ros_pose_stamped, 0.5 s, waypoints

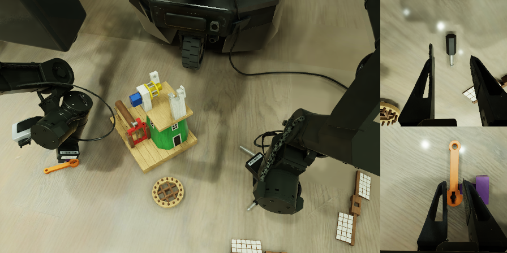R 280 -226 51, 29 -41 -87, -82 -57 0, 18. L 250 265 55, 0 0 -100, 61 80 0, 36. Camera 516 163 642, -56 -14 -82, -25 97 0
right_pose: {position: {x: 0.2805, y: -0.2263, z: 0.0512}, orientation: {x: 0.856, y: -0.447, z: 0.231, w: 0.119}}
right_gripper: {position: 0.0177}
left_pose: {position: {x: 0.2498, y: 0.2651, z: 0.0549}, orientation: {x: 0.319, y: 0.948, z: 0.000, w: 0.001}}
left_gripper: {position: 0.0359}

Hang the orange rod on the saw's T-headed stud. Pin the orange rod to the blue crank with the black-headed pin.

right_pose: {position: {x: 0.2918, y: -0.2459, z: 0.0129}, orientation: {x: 0.854, y: -0.450, z: 0.233, w: 0.119}}
right_gripper: {position: 0.0174}
left_pose: {position: {x: 0.2523, y: 0.2655, z: 0.0111}, orientation: {x: 0.305, y: 0.952, z: 0.002, w: 0.005}}
